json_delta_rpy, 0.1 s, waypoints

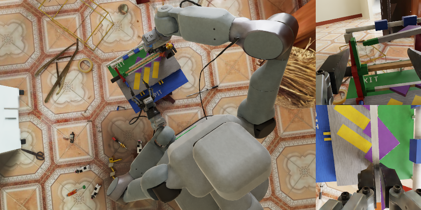R 496 -82 511, 3 15 -99, 100 -5 3, 8. L 416 88 504, 100 -8 -5, -9 -99 -13, 70. Camera 223 91 1533, 4 -3 -100, -56 -83 0

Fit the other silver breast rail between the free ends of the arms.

{"right": {"position": {"x": 1.9, "y": 2.1, "z": 1.9}, "rotation": {"roll": 0.4, "pitch": -0.3, "yaw": -0.7}, "grip": 0.00}, "left": {"position": {"x": 0.1, "y": -0.6, "z": 0.7}, "rotation": {"roll": -0.5, "pitch": 0.1, "yaw": -0.5}}}
